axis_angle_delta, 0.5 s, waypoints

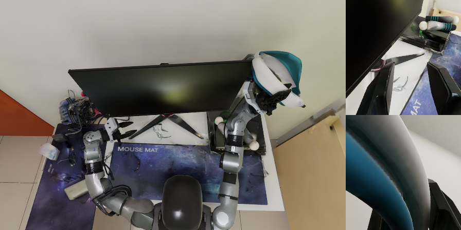R 363 -281 576, 4 -42 90, -92 33 19, 21. L 333 228 278, 48 -84 -26, -86 -50 5, 36. Camera 30 36 1047, 44 3 -90, 6 -100 0

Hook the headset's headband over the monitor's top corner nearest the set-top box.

right position: 1.8 4.0 -0.2; rotation: -0.04 -0.33 0.94 28.2; gripper: 0.0
left position: 0.0 0.0 0.0; gripper: 3.7
